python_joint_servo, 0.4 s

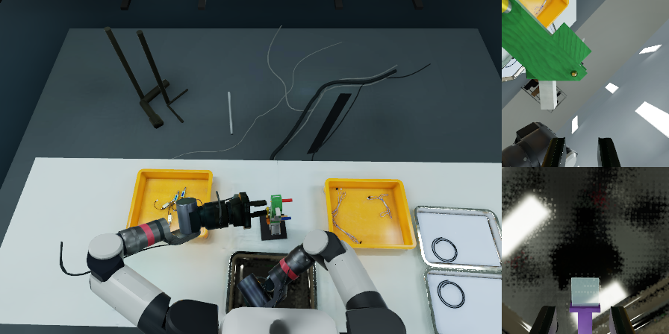R joints -89 -7 106 -100 127 -73 -101, 112 49 35, 5 -4 -100, -65 -76 0, 39. L joints -73 80 -76 -111 -154 29 94, 366 36 352, 21 -97 -11, 70 7 71, 23. Camera 30 56 1309, 45 3 -89, 3 -100 -2
right.servo_j([-1.552, -0.115, 1.852, -1.737, 2.214, -1.266, -1.770])
right.gripper.move(0.039)
left.servo_j([-1.267, 1.398, -1.321, -1.946, -2.696, 0.514, 1.633])
left.gripper.move(0.023)

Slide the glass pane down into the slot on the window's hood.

right.servo_j([-1.452, -0.117, 1.835, -1.670, 2.279, -1.280, -1.838])
right.gripper.move(0.035)
left.gripper.move(0.022)
